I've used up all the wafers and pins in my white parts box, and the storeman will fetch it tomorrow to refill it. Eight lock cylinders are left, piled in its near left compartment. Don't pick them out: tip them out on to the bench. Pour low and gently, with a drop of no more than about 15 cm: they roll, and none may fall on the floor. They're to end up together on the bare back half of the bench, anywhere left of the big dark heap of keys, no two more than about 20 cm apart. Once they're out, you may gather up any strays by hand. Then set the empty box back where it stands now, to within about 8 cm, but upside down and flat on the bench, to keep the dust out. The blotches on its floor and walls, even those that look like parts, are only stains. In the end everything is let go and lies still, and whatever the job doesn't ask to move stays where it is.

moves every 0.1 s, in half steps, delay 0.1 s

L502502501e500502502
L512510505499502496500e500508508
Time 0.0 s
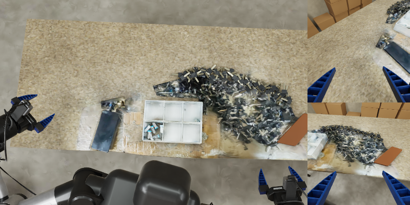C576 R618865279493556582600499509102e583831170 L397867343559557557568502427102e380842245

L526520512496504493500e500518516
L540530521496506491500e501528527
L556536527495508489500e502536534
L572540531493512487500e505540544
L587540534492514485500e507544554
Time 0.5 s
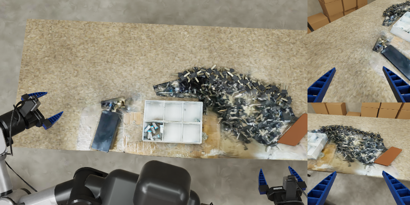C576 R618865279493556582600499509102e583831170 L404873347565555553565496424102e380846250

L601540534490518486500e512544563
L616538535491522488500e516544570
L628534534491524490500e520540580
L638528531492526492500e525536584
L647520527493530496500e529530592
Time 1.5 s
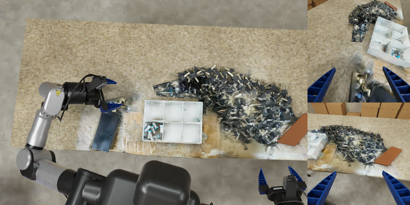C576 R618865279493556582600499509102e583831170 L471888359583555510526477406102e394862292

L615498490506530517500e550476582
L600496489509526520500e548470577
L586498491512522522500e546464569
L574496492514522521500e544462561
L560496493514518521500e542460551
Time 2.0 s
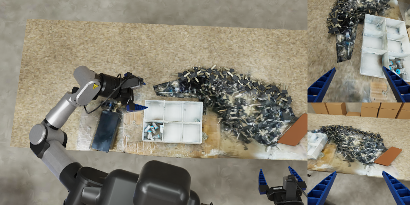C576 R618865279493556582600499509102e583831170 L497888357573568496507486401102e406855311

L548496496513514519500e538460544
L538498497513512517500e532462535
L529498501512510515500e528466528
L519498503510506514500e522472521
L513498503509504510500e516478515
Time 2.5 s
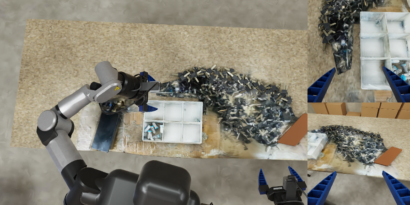C576 R618865279493556582600499509102e583831170 L507888356560580496498497400102e414847320

L508500500505504505500e508488508
Le503496503
hold
hold
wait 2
L498510499500500500460
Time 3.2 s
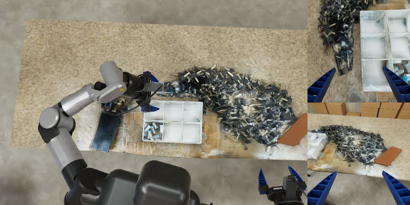C576 R618865279493556582600499509102e583831170 L508888356558582498496500400102e416844322

L495522495500500500460
L489532490499500502460
L491532490499500502460e484496494
L494530493500500500468e486494493
L495530495500500500484
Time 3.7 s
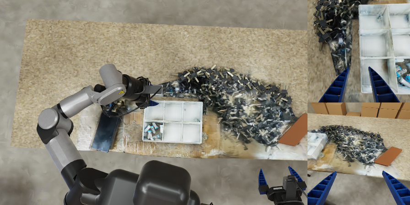C576 R618865279493556582600499509102e583831170 L508893355558582498496500400035e414845321

L495532495
L495532495
L497532495
L497532495
L495534497
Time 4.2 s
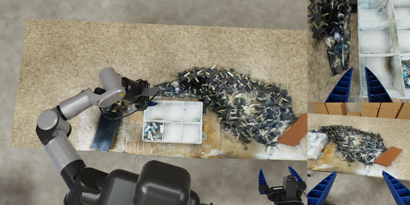C576 R618865279493556582600499509102e583831170 L506900355558582498496501400026e413847320

L498522499
L500518498498500500491
L500518498500500500491
L497520497500500500491
L499516496498500500495
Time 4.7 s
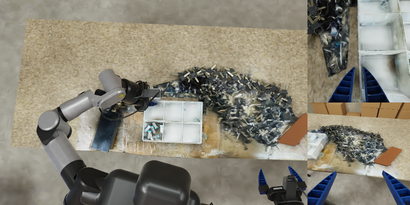C576 R618865279493556582600499509102e583831170 L506905355558582498496501400016e413849319

L501510496498500500485
L500504498500500500487
hold
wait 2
L500498498
L500490498
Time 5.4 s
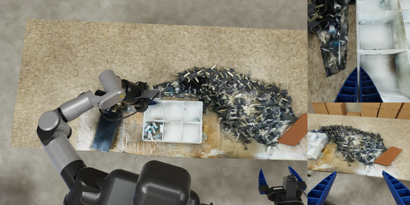C576 R618865279493556582600499509102e583831170 L506906355558582498496500400003e412849318

L500480498
L500470500
L504462501
L504462501
L504462501
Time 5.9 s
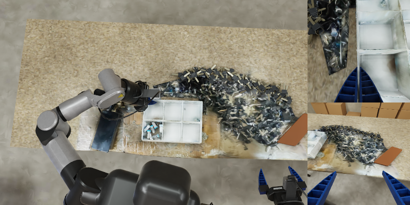C576 R618865279493556582600499509102e583831170 L505902354557582498496500400003e412847319

L502462501
L502464501
L504476501
L504486501
L502492500
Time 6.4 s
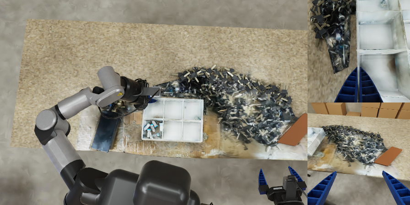C576 R618865279493556582600499509102e583831170 L505896355557582498496501400003e412845320

L502494500
L502494500
L502494500
L504494499
L502494500
L502496500
L502496500
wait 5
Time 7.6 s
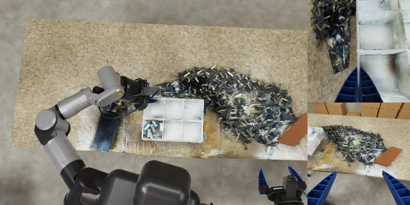C576 R618865279493556582600499509102e583831170 L506895355557582498496500400003e412844320

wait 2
L499498504e500500502
L497496513502502500498e500496500
L493490529507502496498e498494500
L486486543511504495498e496492499
L481480556513504495498e496490499
L476474568516504492498e496486501
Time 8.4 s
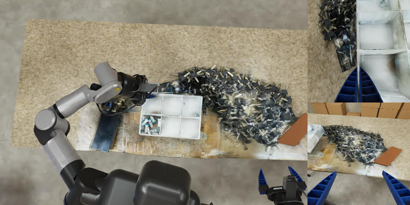C576 R618865279493556582600499509102e583831170 L504893361559581501492506400003e412843320

L472466575520506491498e494484500
L463464584522504490498e494482500
L460456588526504489498e494480500
L452450595529502491498e494480500
L446446596531502492498e494480500
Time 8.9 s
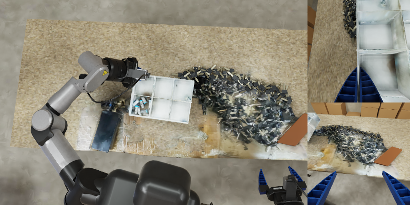C576 R618865279493556582600499509102e583831170 L495883381566574512487528405003e410839320

L442442595533502492498e494480500
L436440590535500493498e491480498
L429438588536498495498e491480496
L428440582534496496498e493480498
L428440576532496498498e493482498
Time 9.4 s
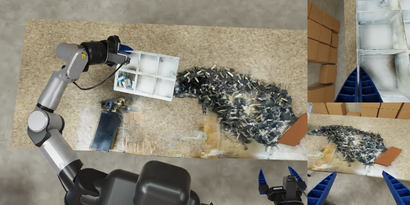C576 R618865279493556582600499509102e583831170 L480869403571563532487556418003e408834320

L428444566531496500498e495484497
L432448556529494499498e493486496
L439456546525494500498e493488496
L450464537519496501498e496490499
L462472528515496500498e498492499
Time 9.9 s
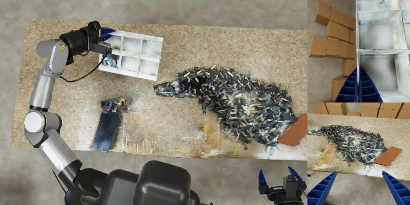C576 R618865279493556582600499509102e583831170 L463856418570552549489575435003e407830319

L477484516508496500498e497496497
L489496507e498500499
L492502502
L494502501
L496502501
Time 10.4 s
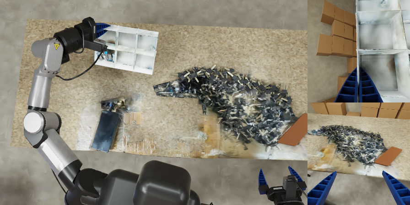C576 R618865279493556582600499509102e583831170 L460852421569549553490579439003e407829319

L496502501
L496502501
L496502501
L497502503
L497502503
L496502501
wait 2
L497504503
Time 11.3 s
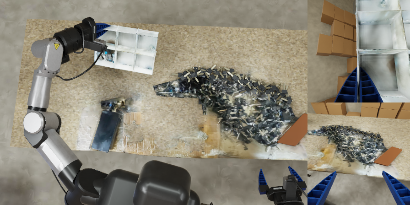C576 R618865279493556582600499509102e583831170 L460852420569550553490579439003e406829319

L497504503
L496502501
hold
L500504498518500498498
L498506499533500494498
L494520491535500493498
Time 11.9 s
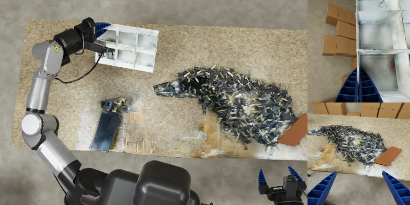C576 R618865279493556582600499509102e583831170 L460851421570543557492584447003e404832316

L492522492535498493498
L493522489535498493498
L495524489535500493498
L495524487535500491498
L493522487536498489498
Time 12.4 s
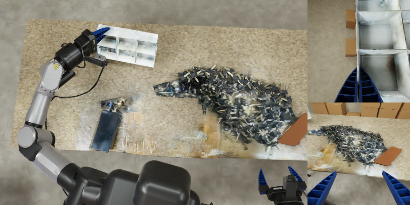C576 R618865279493556582600499509102e583831170 L459855419572517568496598480003e397848306

L493516481532498490498
L494510475529500491498
L493500471529500493498
L493500471529500491498
L493500473529500493498
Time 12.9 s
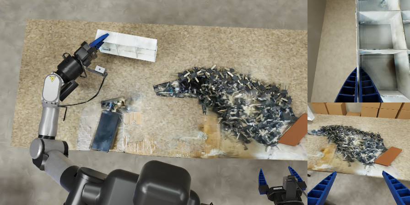C576 R618865279493556582600499509102e583831170 L458857413572491569502599511003e404868299

L493502473529500491498
L491504473529500491498
L494506475527500491498
L496500484517498494498
L499490486516500496498
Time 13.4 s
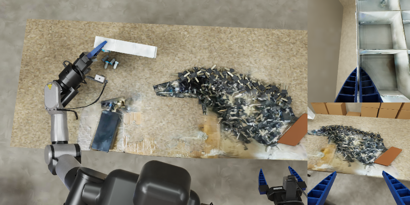C576 R618865279493556582600499509102e583831170 L456857406571470564508593535003e414879296

L499482480522500497498
L498478484519500495498
L499476486517502496498
L499474486517500496498
L501476487516500496498
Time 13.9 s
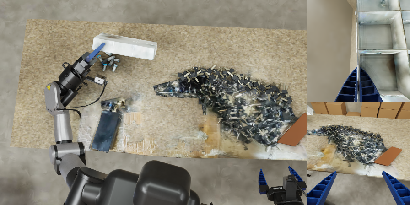C576 R618865279493556582600499509102e583831170 L455852402570457557511585551003e418880297

L501478489514502497498
L500480492512500497498
L503490495506500499498
L503498497
L503500497
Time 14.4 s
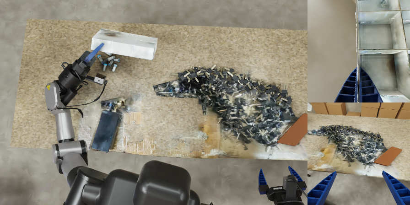C576 R618865279493556582600499509102e583831170 L455847400569450553513580558003e420880299

hold
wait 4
L508498498502500501498e500500500
L524490496504502509498e497496503
L544484495507504519498e491492504
L564474490511506528498e483486506
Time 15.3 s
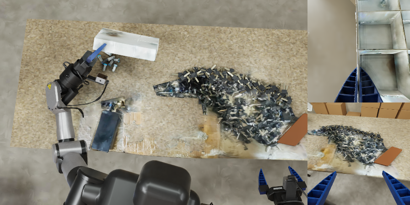C576 R618865279493556582600499509102e583831170 L458846399571452551510579560003e419880299

L586470480515508535498e479482507
L603468468520508540498e475478508
L615474457524510546498e471474509
L623484440529510548498e469470510
L625492425532512546498e469468508
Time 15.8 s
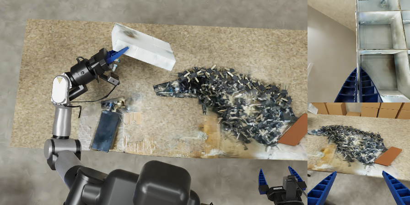C576 R618865279493556582600499509102e583831170 L482839392588472539488567573003e413874301

L627502406534514545498e469466508
L622514393535516543498e469464508
L615520376538520536498e468462506
L602528365537520532498e468462504
L587532354534522527498e469462502
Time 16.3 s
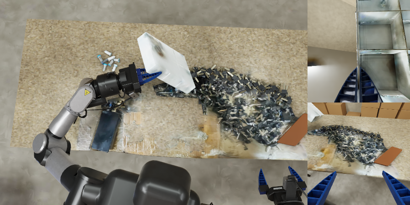C576 R618865279493556582600499509102e583831170 L513841365598496522481534592003e405866303

L571532346532524519498e471462501
L555532348526524514498e473464499
L537528352521524511498e477468500
L523522364518522508498e481470499
L514514383515518502498e483474498
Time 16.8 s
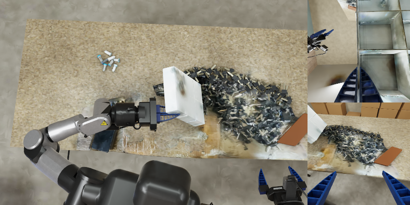C576 R618865279493556582600499509102e583831170 L528848326600508501498508600003e398857303

L507508403511514501498e487478497
L501506430506512500498e489484499
L500502459504508499498e494490500
L501502487e498496500
hold
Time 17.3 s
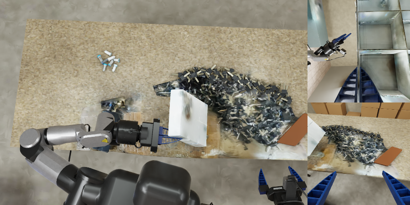C576 R618865279493556582600499509102e583831170 L529850307599509491509502600003e395853302

hold
L501498504
L501498504
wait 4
L499512502
L498524500
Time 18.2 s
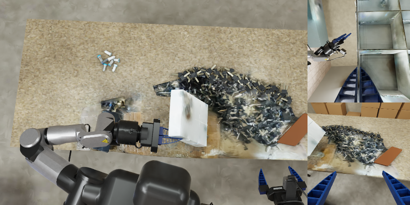C576 R618865279493556582600499509102e583831170 L530850307599509491509501600003e396853302

L500532498
L500530498
L500532498
L500532500
L500526498
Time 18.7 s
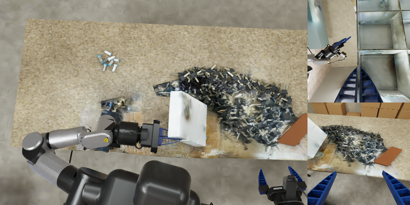C576 R618865279493556582600499509102e583831170 L529857308599509491509500600003e396859299

L500520498
L501520498
L501516498
L499510496e508526482
L500506498498500500519e508526482
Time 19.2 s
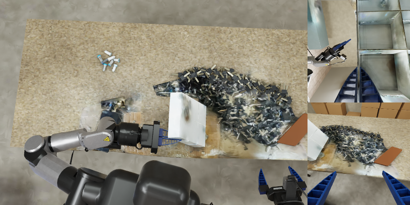C576 R618865279493556582600499509102e583831170 L530862307599509491509501600003e397863296

L500502500498498500519
L487504497499502502540
L476506494497504505540
L470510497496504507540
L472512497494504508540e495514472
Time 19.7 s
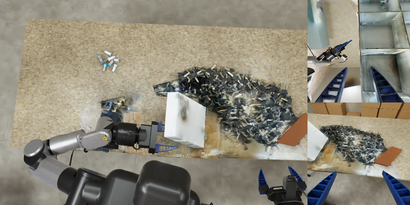C576 R618865279493556582600499509102e583831170 L527862307599511490510503599057e396865292

L473514499493504504539e500526467
L474516502492504502523
L476518502491504504508
L475516500489504505500e502518475
L475518498489504507500e506522474
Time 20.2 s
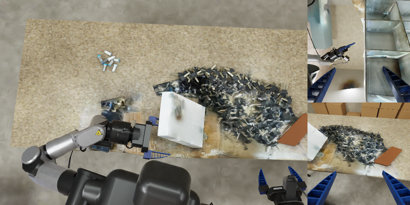C576 R618865279493556582600499509102e583831170 L520866306598514484515510598102e395867287

L475518500489502507500
L475518500487502507500
L475520500485504508500
L475520500486504510500e504508491
L477520498486504512500e504510491
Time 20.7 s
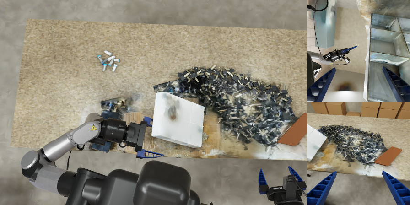C576 R618865279493556582600499509102e583831170 L515870306596518480517520597102e394869283

L479518499486504510500
L477520500485504512500
L477522500483502515500
L479520497484502517500
L481522497482504519500
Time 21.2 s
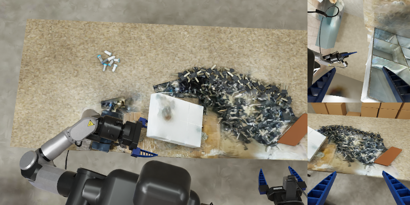C576 R618865279493556582600499509102e583831170 L509875306593525474516535592102e393868284

L481524497483504521500e495480522
L481524499481502523500
L481524499482500525500
L483526498482498525500
L485528498483498523500
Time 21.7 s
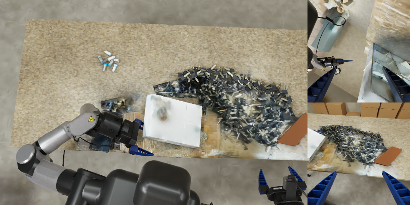C576 R618865279493556582600499509102e583831170 L504882306586539468506555584102e392861290

L485528500483496521500
L486526501483494521500
L484526502485494520500
L484528502486494518500
L484528504487492516500
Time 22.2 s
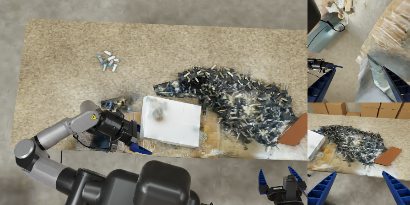C576 R618865279493556582600499509102e583831170 L500888307580550465491567574102e391856293

L483526504488492511500
L483524506490494509500
L481524507488494509500
L483522504490494509500
L481520505491494506500
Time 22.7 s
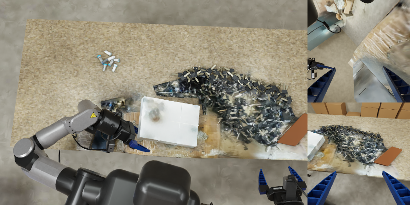C576 R618865279493556582600499509102e583831170 L496894309577554466480572567102e390854293

L479522505493496504500
L474514504495498503500
L470506503
L470504503501500504500
L472506503
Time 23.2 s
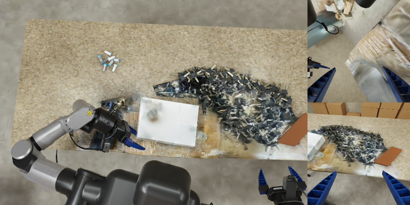C576 R618865279493556582600499509102e583831170 L491898311576555466475573564102e389853292

L482502501
L482500502499500504500
L482496502501500506500
L480496503502500508500
L489498499
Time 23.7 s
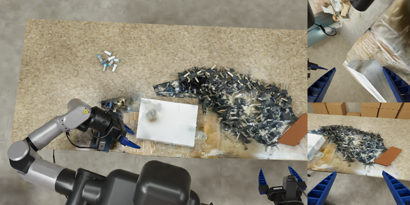C576 R618865279493556582600499509102e583831170 L486898312574559467472571565102e387849291

L489490499501500504500
L485480500501500506500
L484476502502500508500
L487476499501502506500
L491472498501502504500
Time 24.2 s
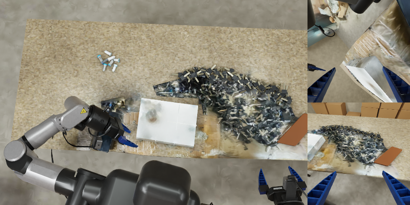C576 R618865279493556582600499509102e583831170 L483894313571563469469568566102e385844291

L495478497
L497490497
L499500496
L499502496
L499502496
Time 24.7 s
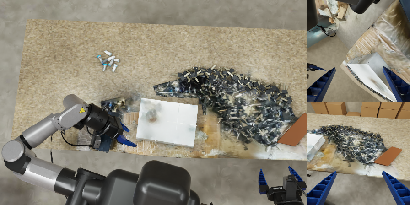C576 R618865279493556582600499509102e583831170 L482890313570564469468567567102e384840291

L499500496
L497500497
L497500497
hold
L499502496
L499502496
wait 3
L473490515499500502500e498488499
L422454551499498504500e493462496
L392412577500498502500e490442494
L414412561501498498500e493450498
L462454530e498476499
L491490506
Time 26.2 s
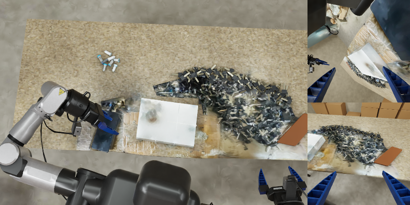C576 R618865279493556582600499509102e583831170 L465876324570564468468568566102e383832290

hold
hold
hold
hold
hold
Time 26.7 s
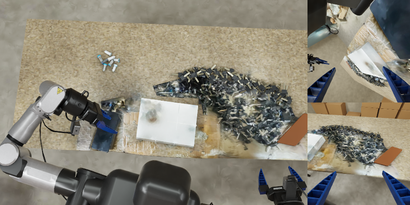C576 R618865279493556582600499509102e583831170 L464876324570564468468568566102e383831290

hold
hold
hold
hold
hold
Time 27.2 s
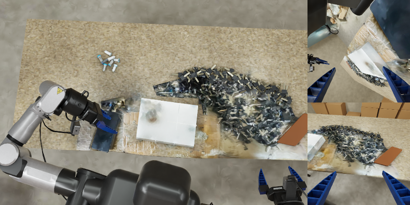C576 R618865279493556582600499509102e583831170 L464875324570564468468568566102e383831290

hold
hold
hold
